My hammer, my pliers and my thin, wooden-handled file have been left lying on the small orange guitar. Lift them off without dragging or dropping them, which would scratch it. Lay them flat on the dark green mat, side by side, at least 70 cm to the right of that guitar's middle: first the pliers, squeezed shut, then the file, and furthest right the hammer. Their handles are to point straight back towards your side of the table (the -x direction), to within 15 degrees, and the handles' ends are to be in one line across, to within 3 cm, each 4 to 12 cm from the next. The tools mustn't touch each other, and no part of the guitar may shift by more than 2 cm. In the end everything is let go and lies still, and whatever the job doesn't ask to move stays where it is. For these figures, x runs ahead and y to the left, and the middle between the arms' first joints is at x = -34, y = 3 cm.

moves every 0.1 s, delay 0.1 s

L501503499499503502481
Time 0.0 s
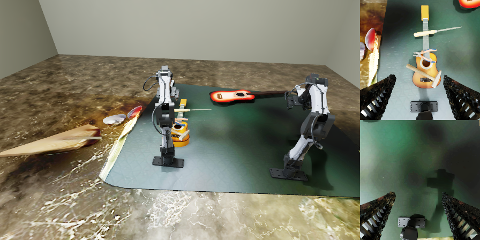C535 R676658502505588547599500490094 L481655530511587548599496483094

L502506498499506503481
L503512496498512506490
L504516495497517510500
L505516494497522512500
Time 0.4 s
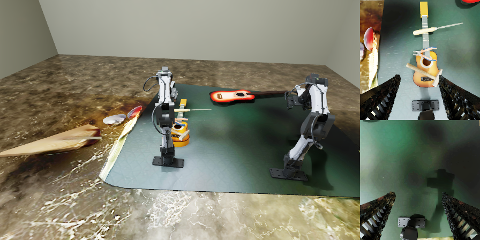C535 R676658502505588547599500490094 L481659529512589543597498477076

L506514494498524513500
L505514494498526513500
L504515494498526514500
L503515494498527514500
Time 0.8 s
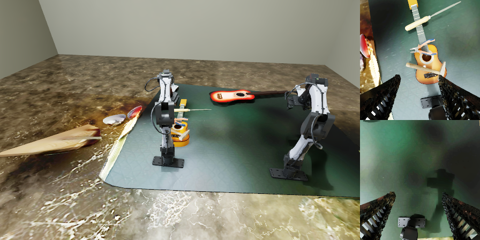C535 R676658502505588547599500490094 L483664527512592537589506456076

L503516493498527513500
L503515493498527513500
L503515494498527513500
L504515494498528512500
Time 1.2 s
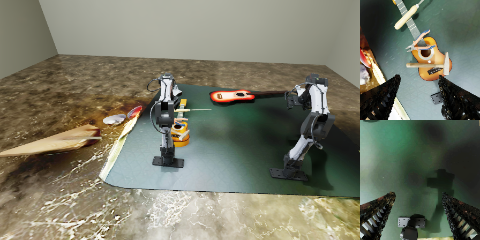C535 R676658502505588547599500490094 L484670525511595530575512435076

L503516494498528512500
L503517493497528511500
L504517493497528511500
L504516493497528510500
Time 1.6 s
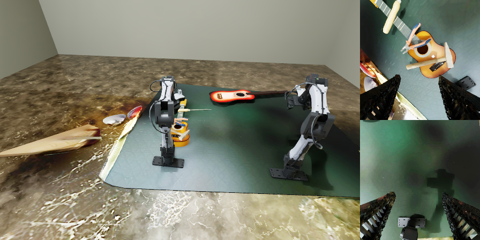C535 R676658502505588547599500490094 L485675523509597524555515418076

L504517493496529510500
L503518493496529510500
L503519493495529510500
L503521493495529509500
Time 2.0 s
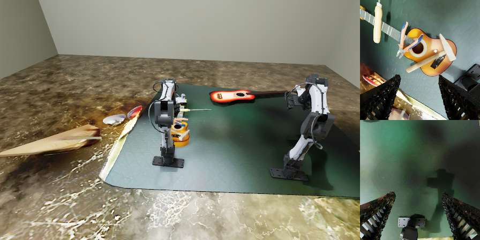C535 R676658502505588547599500490094 L487680521507598519531516406076

L503520493494529509500
L503521492494529508500
L503520492494529508500
L503521491494529508500
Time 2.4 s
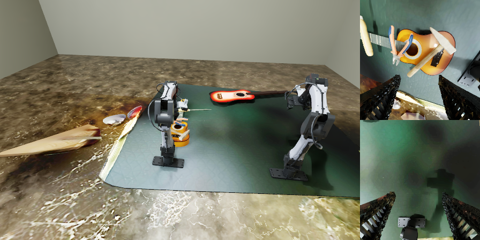C535 R676658502505588547599500490094 L488685519505599513505513401076

L503520491493529508500
L503521491493529507500
L503521491492529507500
L502520490492528506500
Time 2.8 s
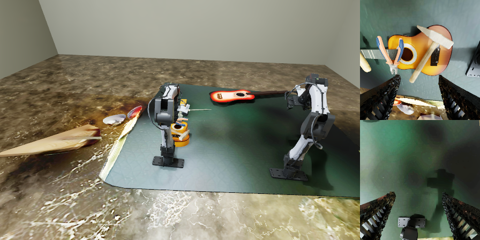C535 R676658502505588547599500490094 L489691518503600508479508403076

L502518490493526506500
L501515490494522505500
L500513490494519504500
L500513491494517504500
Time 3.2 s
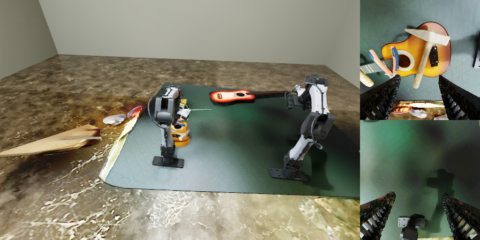C535 R676658502505588547599500490094 L490695518501600504459504409076

L500513490493516504500
L500513490493515504500
L500512490494514504500
L499509490495510503500
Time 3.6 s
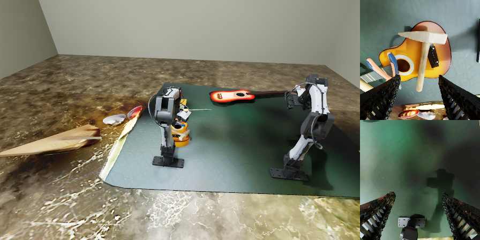C535 R676658502505588547599500490094 L490698517500600502448502415076

L498507491495507503500
L498504492495505503500
L498504491495504503500
L498504491495503503500
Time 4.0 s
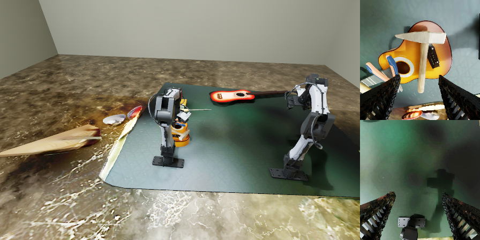C535 R676658502505588547599500490094 L491698517500600501445501416076

L498503491496503502500
L497503491496503502500
L497503491496503502500
L497503491495503502500
L497503491495503502500
L497503491495503502500
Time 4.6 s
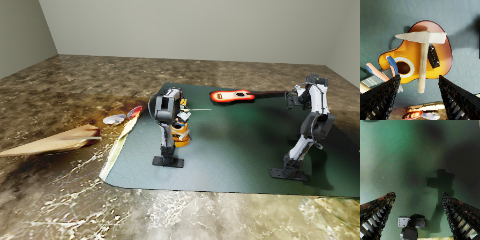C535 R676658502505588547599500490094 L491698517500600502444501417076

L497503491495502502500
L497503491495502502500
L498508490495502502471
L498512490495502503471
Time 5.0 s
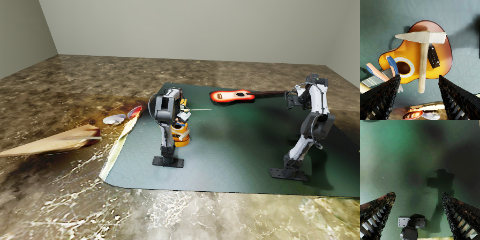C535 R676658502505588547599500490094 L491699517500600502444501417061

L499523490495503503485
L500528491496503502500
L500526492497503502500
L500522495498503502500
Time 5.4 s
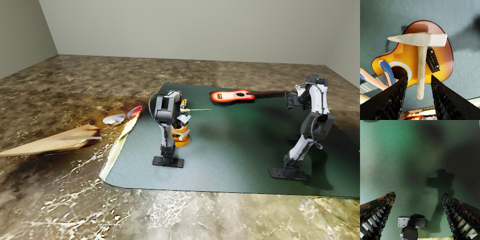C535 R676658502505588547599500490094 L491706515499600499444499417047

L500519496498503502500
L499518496498502502500
L498517494497502502500
L498514494497502502500
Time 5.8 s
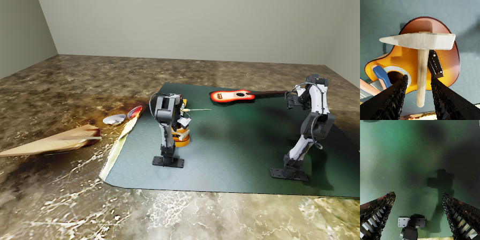C535 R676658502505588547599500490094 L491710516500600501443500418047

L498513494496502502500
L498513493496502502500
L498514492496502503500
L498512491496502503500
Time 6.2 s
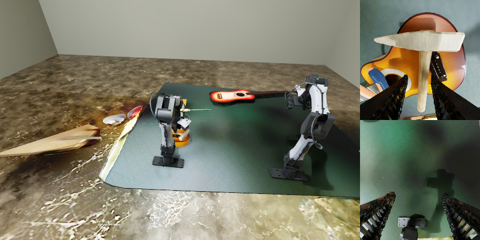C535 R676658502505588547599500490094 L491713516500600501443501418047

L497509492496502503500
L497506492496502502500
L497505491496502502500
L497505490495502502500
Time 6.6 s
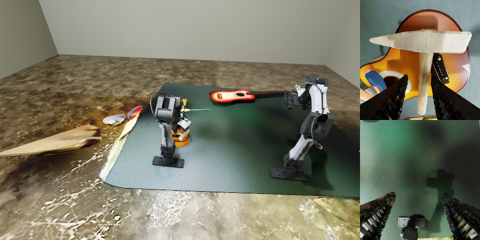C535 R676658502505588547599500490094 L492715517500600502443502418047

L497504490495502502500
L497504490495502502500
L497504490495502503500
L497504490495502503500
L497504490495502502500
L497504490495502502500
L497504490495502502500
L497504490495502503500
L497504490495502503500
L497503490495502502500
L497503490496502502500
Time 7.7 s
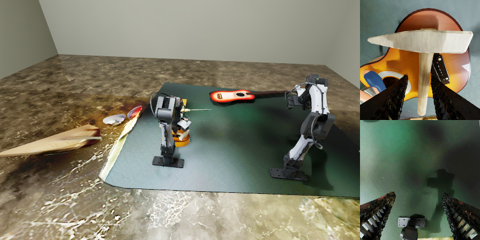C535 R676658502505588547599500490094 L491715517499600502443501418047

L498503490496502502500
L498503490496502502500
L498502491496502502500
L498502491496502502500
L497503488496502502500
L496504485496502502500
L496504485496502502500
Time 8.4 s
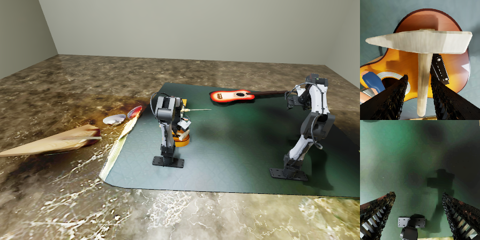C535 R676658502505588547599500490094 L491716516499600500443500418047

L497500491497502502500
L499496498498502501500
L499496499
L499496499
L499496499
L499496499
L499495499
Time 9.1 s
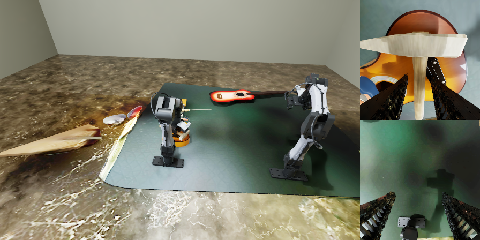C535 R676658502505588547599500490094 L491717515499600499442498418047

L499496498
L499498496
L498499494497501502500
L498499494497501502500
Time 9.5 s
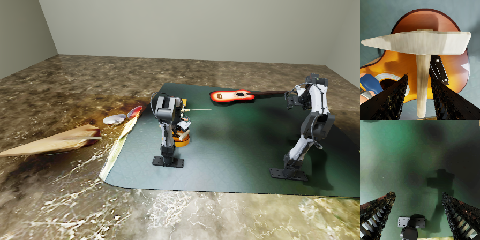C535 R676658502505588547599500490094 L491716516498600500442499419047

L498499494497501502500
L499499494
L499499494
L499498494
L499498494
L499498494
L499499493
L499499493
L499499494
L499499495
L499499496
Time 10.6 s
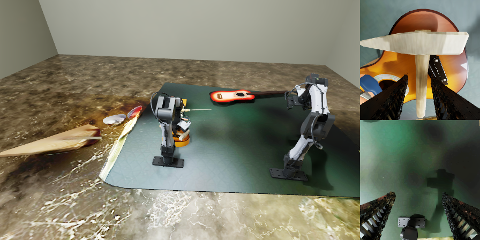C535 R676658502505588547599500490094 L491716515498600499441498419047

L499499496
L499499496498500501460
L499499496498500501460
L499499496499500500476
L500499498500500500480
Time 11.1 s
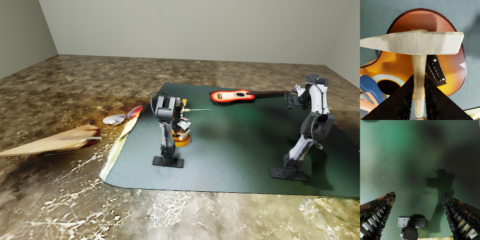C535 R676658502505588547599500490094 L491716515497600498441497419021

L500499498499500500480
L500499498499500500480
L500494498
L500488497
L500473498
L500459498
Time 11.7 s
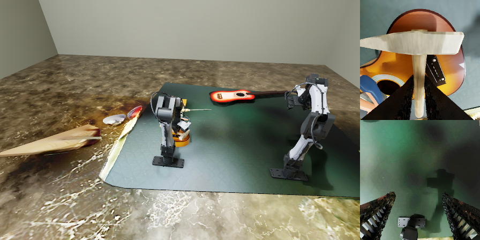C535 R676658502505588547599500490094 L491715515497600497441496419021

L500447499
L500442496
L499458491
L498475488
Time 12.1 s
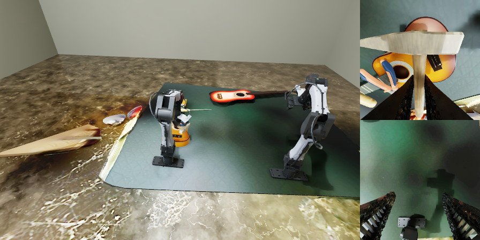C535 R676658502505588547599500490094 L491700518497600500442498419021

L498493486
L499499488
L500501492
L500504493
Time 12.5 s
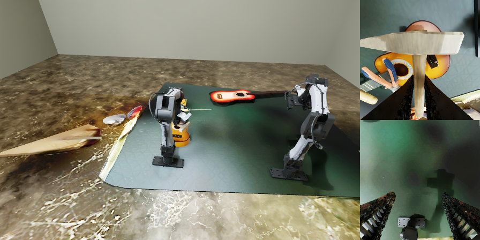C535 R676658502505588547599500490094 L491700516496600497442495419021

L500505494
L501505497
L501503499504500499490
L502500501504500499490
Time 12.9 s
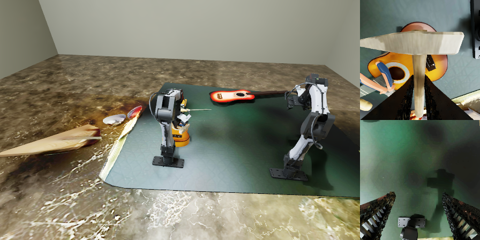C535 R676658502505588547599500490094 L490702514496600494442492419021

L502498501504500498490
L502496501504500498490
L501496501504500499490
L501496500504500499490
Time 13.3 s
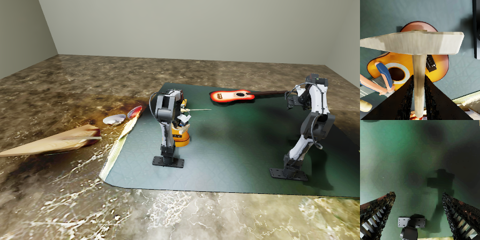C535 R676658502505588547599500490094 L490703515496600494442493419021

L501496500504500499490
L501496500504500499490
L501496500504500499490
L501496500504500499490
L501496500503500499490
L501496500503500499490
L501498500
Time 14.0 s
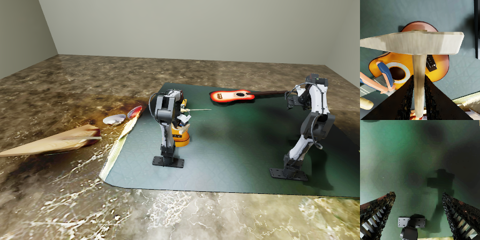C535 R676658502505588547599500490094 L490702515496600497441495419021

hold
hold
hold
hold
L510498499501497499490
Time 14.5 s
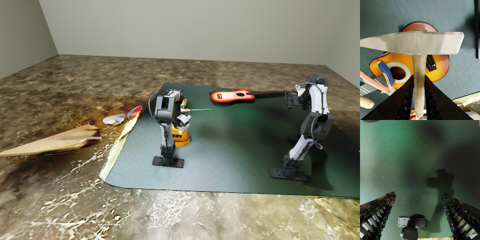C535 R676658502505588547599500490094 L490702514496600497441496419021

L519498497500494499490
L531497494500487500490
L538497492500480500490
L532496495500479500490
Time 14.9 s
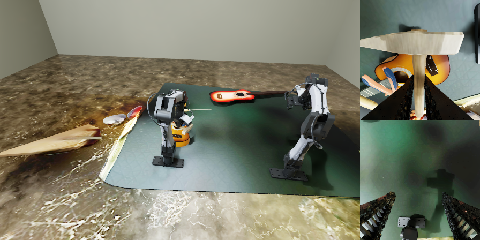C535 R676658502505588547599500490094 L497702513496600498443496418021

L532496496500476500490
L535496498500473500490
L534496499500476500490
L537498498499475500490
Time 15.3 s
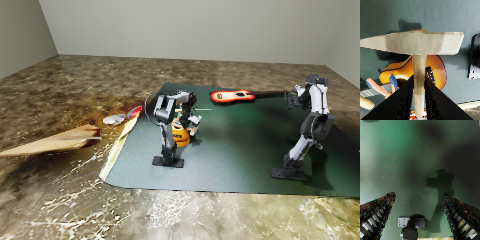C535 R676658502505588547599500490094 L510701509497600498459497409021

L538499498499473500490
L535499500499475500490
L538500499499474500490
L541500499500473500490
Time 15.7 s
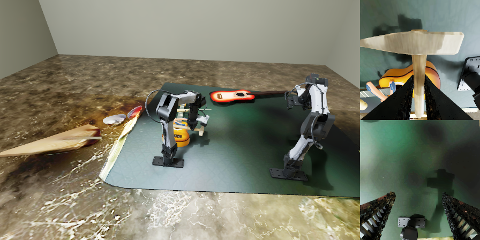C535 R676658502505588547599500490094 L521701506497600497477496403021

L538500499500476499490
L540501499500475499490
L541502499500473499490
L539502500500476499490
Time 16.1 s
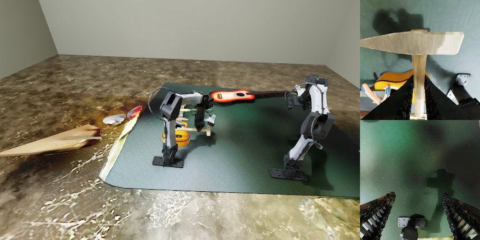C535 R676658502505588547599500490094 L532702503497600497496497400021

L542502498500475499490
L544502498500474499490
L540502500500476499490
L541503498499476500490
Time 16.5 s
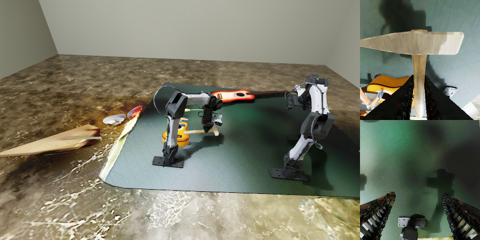C535 R676658502505588547599500490094 L545702501499600497515497401021

L542504496499474500490
L538503497499477500490
L538507494499477501490
L537510494498475501490
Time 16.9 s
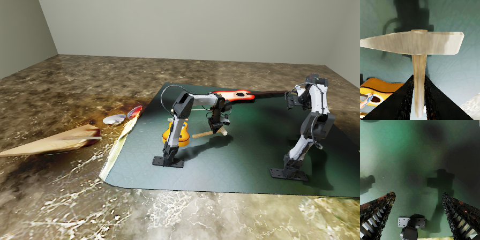C535 R676658502505588547599500490094 L558703499500600498533498406021

L533510495498477502490
L533517494498476502490
L532523494498475502490
L527523495498478502490
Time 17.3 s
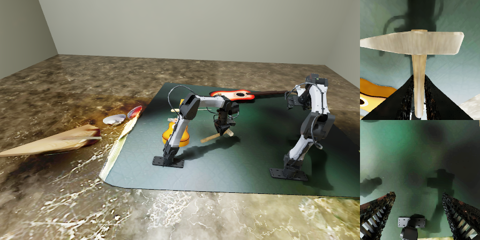C535 R676658502505588547599500490094 L568707497500600497551497414021

L525530497499478501490
L524535500500477499490
L524535502500478498490
L519537502500483498490
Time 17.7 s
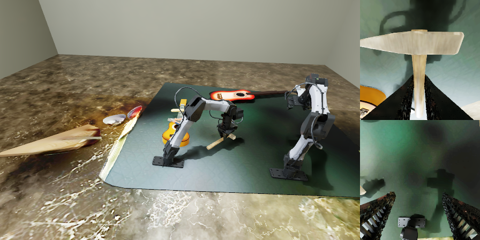C535 R676658502505588547599500490094 L574715496499600497566498425021

L512537501499488499490
L507535500499492500490
L506532500499494500490
L507528500499496500490
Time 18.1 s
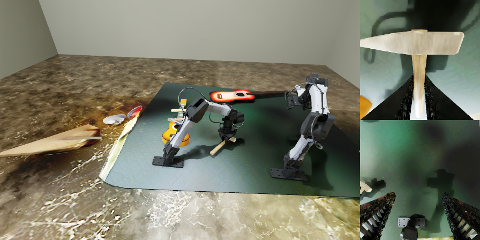C535 R676658502505588547599500490094 L576723496500600497572498431021

L506525501499496500490
L506523501499497500490
L504520500499497501490
L503513500499497501490
